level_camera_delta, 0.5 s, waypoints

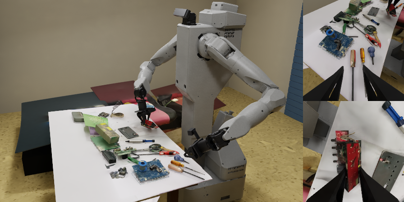R -42 828 1844, 18 97 -17, -70 0 -71, 31. L 186 760 1310, -65 61 45, 57 0 82, 44. Camera 888, 0 34 94, 100 0 0

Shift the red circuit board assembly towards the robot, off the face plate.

R496524501500501500486 L500500500500500500501
